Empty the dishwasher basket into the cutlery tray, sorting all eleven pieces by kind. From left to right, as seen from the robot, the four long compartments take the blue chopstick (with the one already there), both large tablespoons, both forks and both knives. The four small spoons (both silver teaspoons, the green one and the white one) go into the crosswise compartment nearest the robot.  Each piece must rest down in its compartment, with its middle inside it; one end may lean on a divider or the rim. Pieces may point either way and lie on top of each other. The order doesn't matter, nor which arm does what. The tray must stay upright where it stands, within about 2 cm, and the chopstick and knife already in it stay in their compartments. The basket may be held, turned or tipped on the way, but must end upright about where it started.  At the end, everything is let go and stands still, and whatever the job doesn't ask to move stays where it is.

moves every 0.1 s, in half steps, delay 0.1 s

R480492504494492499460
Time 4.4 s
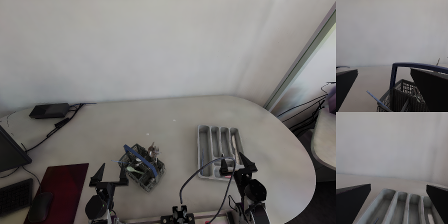C548 R575671333490501599599493510087 L432670320497498600600501503088

R460486506488484495460
R440480507481478494466
R432480508479474492485
R424486509477472492495
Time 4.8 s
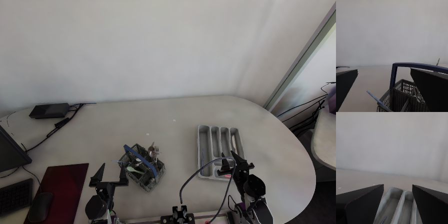C548 R567668334480509598598493521043 L432670320497498600600501503088

R426488509479474492500
R424490507479476492500
R426490505481478492500
R424492503481478492500
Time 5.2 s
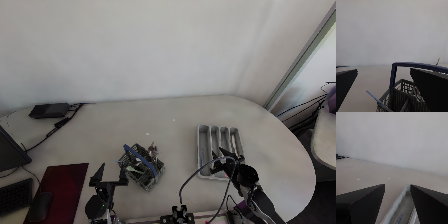C548 R554666335466522591592491537041 L432670320497498600600501503088

R424494501483480491500
R424494501483482493500
R422496499483482493500
R424496499485484493500
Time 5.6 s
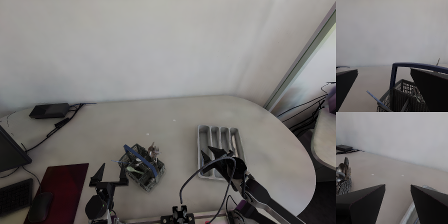C548 R540664335456533583587492549041 L432670320497498600600501503088

R423498497485484493500
R423500495487484493500
R425500495487486491500
R425502493487488493500
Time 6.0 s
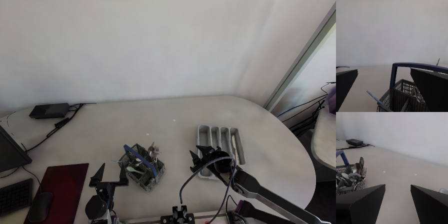C548 R526663335449542575581493558041 L432670320497498600600501503088

R423500493489488493500
R423502491489488493500
R425502491489488493500
R425502489490488495500
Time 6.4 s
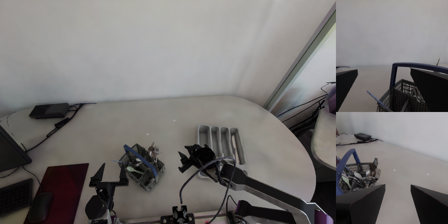C548 R512663333446549568576494565041 L432670320497498600600501503088

R425504489492490495500
R425506489492490495500
R425506489491490493500
R425506487492488495500
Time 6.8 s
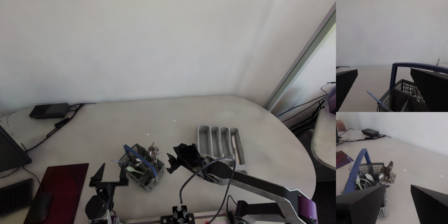C548 R498663331443554562572496570041 L432670320497498600600501503088

R422506485492488495500
R424508485492490495500
R424508485492490495500
R430508484492490495500
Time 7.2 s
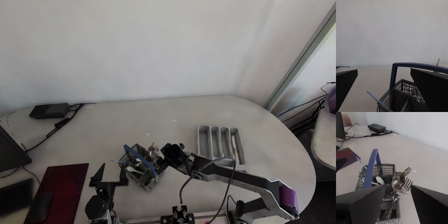C548 R484663329442559556567496574041 L432670320497498600600501503088

R438508485492492497500
R449506488494492499500
R469504493496494498500
R477504492
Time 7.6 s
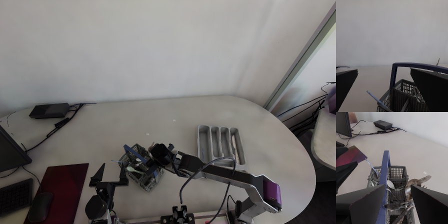C548 R473664328440562551564498577041 L432670320497498600600501503088

R477504492498496498500
R475504490
R479506492496496498500
R481504492
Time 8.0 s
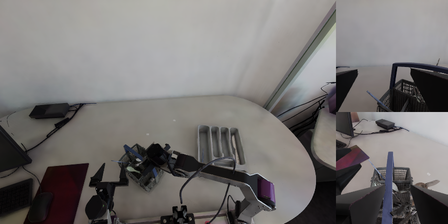C548 R470664327440563549562498578041 L432670320497498600600501503088

R483504493
R483504493498496498500
R483504493
R489504493
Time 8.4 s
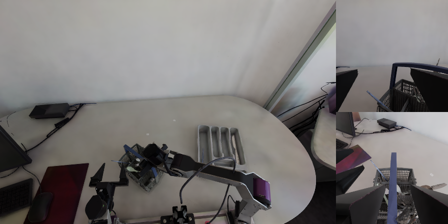C548 R467664327439564548562499579041 L432670320497498600600501503088

R495504492
R499504494
R500504496
R500502496
R500502496
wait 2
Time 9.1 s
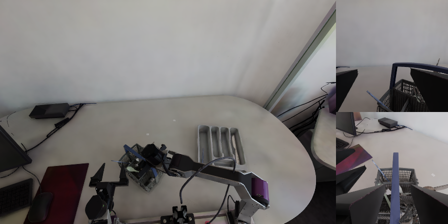C548 R466665326439564547561499579041 L432670320497498600600501503088

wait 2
R485516507
R475530514
R473534514
R477528514
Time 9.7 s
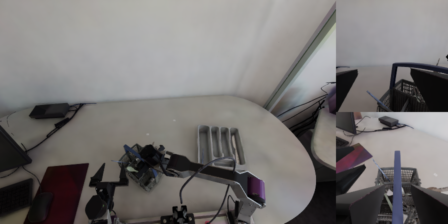C548 R464668326440565546560499580041 L432670320497498600600501503088

R479516516
R481512518
R485512517
R489506513
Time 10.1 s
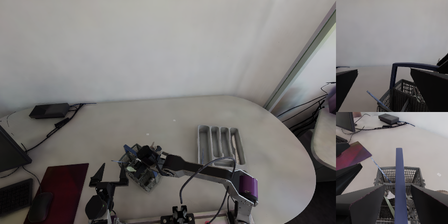C548 R460672328440565546560499580041 L432670320497498600600501503088

R491504511
R489504511
R489506513
R489508515
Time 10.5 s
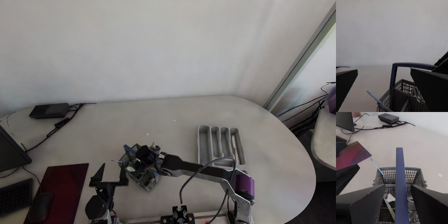C548 R459674329440565546560500580041 L432670320497498600600501503088

R493504513
R495500508500500502460
R497496506500500502460
R499494508500500502474
